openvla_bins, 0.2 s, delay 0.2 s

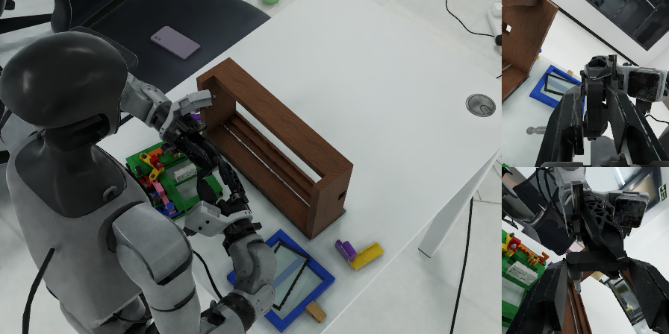R -68 10 1064, -42 -83 36, 62 -55 -56, 52. L -64 -7 1058, 71 64 -30, -54 22 -81, 21. Camera 1054, 0 -55 -84

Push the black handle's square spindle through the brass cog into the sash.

128 128 128 128 128 128 39 122 124 131 128 128 128 66
